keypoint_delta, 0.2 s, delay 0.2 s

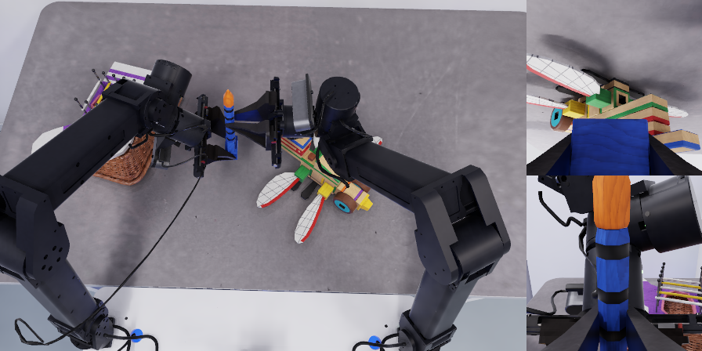R -53 595 359, -100 -2 -1, -1 1 100, 16. L -61 694 358, 69 73 0, -1 0 100, 40. Camera 824, 0 92 39, 100 0 0

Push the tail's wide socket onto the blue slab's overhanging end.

R500499500501501487501501516 L501502500499501485498501517
